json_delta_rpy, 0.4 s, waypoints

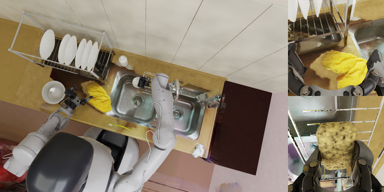R 568 -179 120, 8 9 -99, 99 11 9, 53. L 349 239 182, 94 -16 -31, -17 -99 0, 121. Camera 337 -190 1379, 10 5 -99, 38 -92 0

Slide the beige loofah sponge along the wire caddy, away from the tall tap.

{"right": {"position": {"x": 15.5, "y": 36.9, "z": 15.3}, "rotation": {"roll": 2.1, "pitch": -9.6, "yaw": -0.4}, "grip": 0.10}}
